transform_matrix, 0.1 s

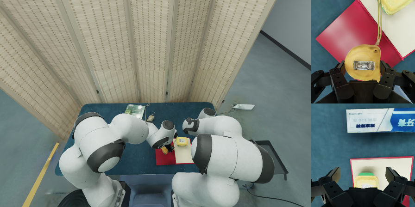R 387 -337 130, 3 1 -100, -100 -4 -3, 85. L 291 -100 97, -1 0 -100, -56 -83 0, 63. Camera -112 -48 1077, 65 3 -76, 6 -100 0
right matrix: 0.037 -0.999 0.027 0.387 -0.999 -0.037 0.010 -0.337 -0.009 -0.027 -1.000 0.130; gripper: 0.085
left matrix: 0.825 -0.565 -0.008 0.291 -0.565 -0.825 0.002 -0.100 -0.007 0.003 -1.000 0.097; gripper: 0.063

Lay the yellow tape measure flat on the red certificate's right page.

right matrix: 0.046 -0.999 -0.004 0.383 -0.999 -0.046 0.007 -0.376 -0.007 0.003 -1.000 0.134
left matrix: 0.833 -0.553 -0.002 0.287 -0.553 -0.833 -0.004 -0.142 0.000 0.004 -1.000 0.098; gripper: 0.024
